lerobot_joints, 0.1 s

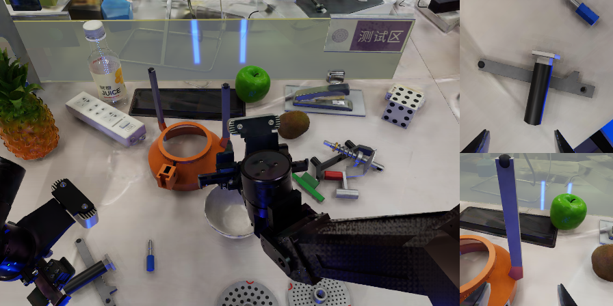R joints 32 119 64 43 22 6, 506 -53 112, 96 17 -24, 17 -98 -2, 46. L joints -13 83 56 -42 3 31, 306 218 88, 30 -14 -95, -69 -72 -11, 44. Camera 71 -26 604, 65 -1 -76, -1 -100 0
{"right_j1.pos": 32.3, "right_j2.pos": 119.4, "right_j3.pos": 63.7, "right_j4.pos": 42.9, "right_j5.pos": 22.4, "right_j6.pos": 5.6, "right_grip.pos": 53, "left_j1.pos": -13.1, "left_j2.pos": 83.2, "left_j3.pos": 56.5, "left_j4.pos": -42.2, "left_j5.pos": 2.8, "left_j6.pos": 30.8, "left_grip.pos": 50}

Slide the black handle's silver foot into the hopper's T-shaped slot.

{"right_j1.pos": 32.1, "right_j2.pos": 122.7, "right_j3.pos": 68.5, "right_j4.pos": 41.0, "right_j5.pos": 21.3, "right_j6.pos": 5.6, "right_grip.pos": 53, "left_j1.pos": -13.9, "left_j2.pos": 87.0, "left_j3.pos": 60.7, "left_j4.pos": -46.9, "left_j5.pos": 2.2, "left_j6.pos": 32.2, "left_grip.pos": 50}
